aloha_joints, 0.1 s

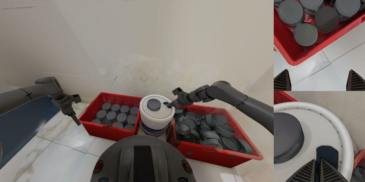R joints -30 -64 -24 -111 64 -62 2, 561 -247 409, 49 30 -82, 51 -86 0, 8. L joints 7 78 53 -92 -4 55 -74, 435 513 393, 0 0 -100, -72 -69 0, 118. Base. Camera 41 26 983, 79 0 -62, 0 -100 -1
[0.129, 1.353, 0.923, -1.612, -0.065, 0.962, -1.292, 0.99, -0.528, -1.109, -0.423, -1.940, 1.124, -1.077, 0.037, 0.07, 0.000, 0.000, 0.000]

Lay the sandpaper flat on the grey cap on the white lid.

[0.129, 1.353, 0.923, -1.612, -0.065, 0.962, -1.292, 1.00, -0.510, -1.117, -0.390, -1.960, 1.172, -1.132, 0.020, 0.00, 0.000, 0.000, 0.000]
